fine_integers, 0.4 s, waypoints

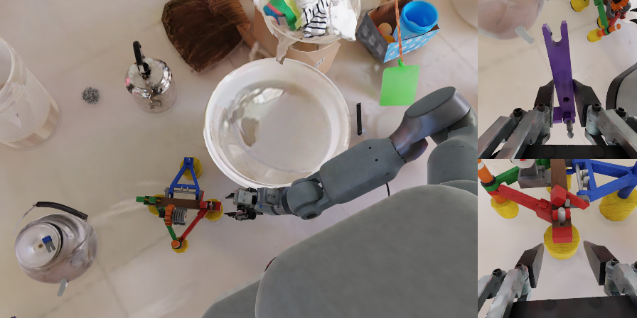R 300 16 136, 37 60 -71, 86 -51 2, 49. L 195 612 266, 21 -64 -73, -31 -76 57, 21. Camera 110 68 1198, 28 -14 -95, -44 -90 0
30049,1649,13563,-22623,-12996,-9454,4886,19506,61168,26600,24175,-2994,4091,2126

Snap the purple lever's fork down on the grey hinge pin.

30069,1655,13565,-22631,-12995,-9451,4954,28555,50605,26316,22065,-4397,5946,0
